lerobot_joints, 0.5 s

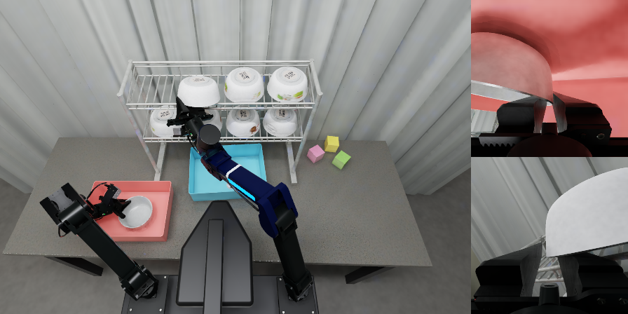R joints 41 121 101 40 9 -156, 505 137 520, 82 48 31, 57 -66 -49, 20. L joints 48 138 75 -29 53 82, 349 432 58, 57 -55 -61, 59 79 -17, 7. Camera -119 -47 1142, 55 1 -84, 1 -100 -1
{"right_j1.pos": 41.0, "right_j2.pos": 121.3, "right_j3.pos": 100.7, "right_j4.pos": 39.5, "right_j5.pos": 9.4, "right_j6.pos": -156.1, "right_grip.pos": 23, "left_j1.pos": 47.7, "left_j2.pos": 138.0, "left_j3.pos": 75.0, "left_j4.pos": -29.3, "left_j5.pos": 53.2, "left_j6.pos": 81.6, "left_grip.pos": 8}

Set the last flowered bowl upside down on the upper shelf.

{"right_j1.pos": 44.0, "right_j2.pos": 113.2, "right_j3.pos": 87.2, "right_j4.pos": 37.9, "right_j5.pos": 14.5, "right_j6.pos": -149.6, "right_grip.pos": 23, "left_j1.pos": 47.6, "left_j2.pos": 138.0, "left_j3.pos": 75.0, "left_j4.pos": -29.2, "left_j5.pos": 53.2, "left_j6.pos": 81.5, "left_grip.pos": 0}
